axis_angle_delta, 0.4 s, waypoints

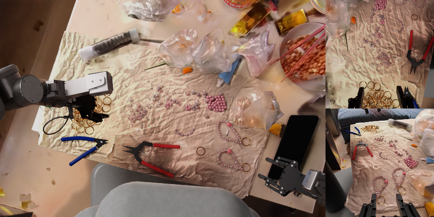R 160 -260 92, 42 79 -45, 89 -47 0, 37. L 331 151 125, 4 -56 -83, -100 -10 1, 63. Camera 102 3 1277, 18 0 -98, -2 -100 0

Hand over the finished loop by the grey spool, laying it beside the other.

right position: 0.1 -0.3 0.3; rotation: -0.83 0.21 -0.52 0.2; gripper: 3.8
left position: 0.0 0.0 0.0; rotation: 0.05 0.94 -0.34 0.1; gripper: 6.4
